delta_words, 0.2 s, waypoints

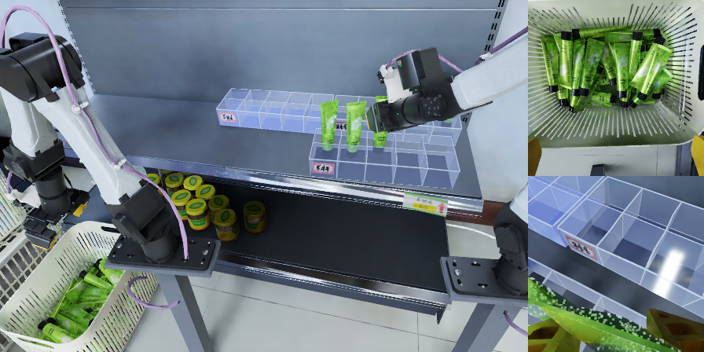R 238 462 740, -20 59 78, 97 -1 25, 37. L -535 629 610, -28 96 7, 26 0 96, 93. Camera 1016, -5 64 77, 100 8 0

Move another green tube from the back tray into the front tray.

R right 2 down 16 near 5 tipnear 1 cw 1 tipright 1 close 37
